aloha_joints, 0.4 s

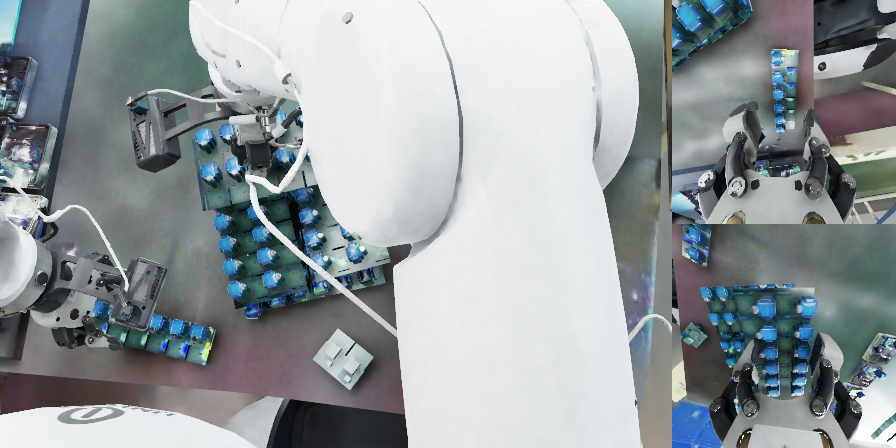R joints -147 98 119 -75 5 -39 9, 424 42 148, -8 33 -94, 96 28 2, 75. L joints -43 -67 80 -126 22 -11 -5, 230 194 104, -13 -23 -96, -98 18 9, 55. Camera 146 -200 843, 25 18 -95, 5 -98 -17
[-0.749, -1.165, 1.390, -2.196, 0.382, -0.186, -0.082, 0.46, -2.573, 1.711, 2.074, -1.306, 0.083, -0.679, 0.159, 0.63]

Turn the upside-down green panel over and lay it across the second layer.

[-0.743, -1.180, 1.385, -2.197, 0.375, -0.182, -0.097, 0.45, -2.609, 1.747, 2.087, -1.253, 0.111, -0.697, 0.248, 0.29]
